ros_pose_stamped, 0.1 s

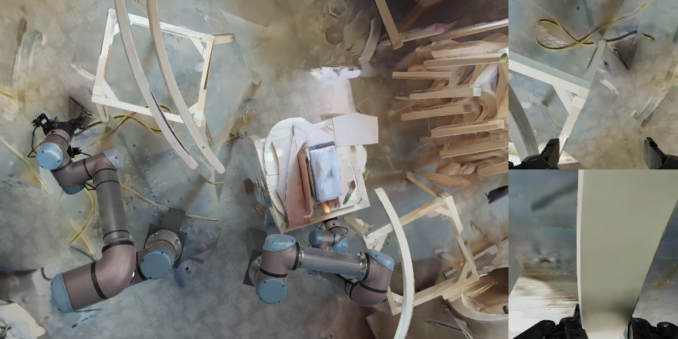R 321 -497 77, 61 33 -73, -48 88 0, 41. L 441 676 644, 38 17 -91, -42 91 0, 88. Camera 612 158 2325, -11 -12 -99, 27 -96 8
right_pose: {position: {x: 0.3207, y: -0.4974, z: 0.0767}, orientation: {x: -0.228, y: 0.900, z: 0.090, w: 0.359}}
right_gripper: {position: 0.0412}
left_pose: {position: {x: 0.4410, y: 0.6763, z: 0.6445}, orientation: {x: -0.210, y: 0.954, z: 0.044, w: 0.208}}
left_gripper: {position: 0.0876}

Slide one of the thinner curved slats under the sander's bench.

right_pose: {position: {x: 0.3877, y: -0.4592, z: 0.0546}, orientation: {x: -0.228, y: 0.900, z: 0.092, w: 0.361}}
right_gripper: {position: 0.0009}
left_pose: {position: {x: 0.4409, y: 0.6762, z: 0.6444}, orientation: {x: -0.211, y: 0.954, z: 0.045, w: 0.209}}
